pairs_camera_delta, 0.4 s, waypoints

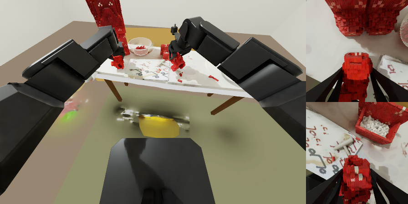R 132 -271 514, -15 20 97, 90 -37 22, 60. L -236 -296 577, -11 18 98, 94 -29 16, 58. Base. Camera 397, 1 -50 -87

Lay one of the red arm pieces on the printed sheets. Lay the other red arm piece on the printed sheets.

R: position x=-106 y=-6 z=-2 rotation rx=+0.2 ry=+3.3 rz=+7.6 grip=-40 | L: position x=+0 y=+4 z=+2 rotation rx=-0.6 ry=+0.1 rz=-0.1 grip=-41 | base forward=+0 left=+0 turn_left=+0.1
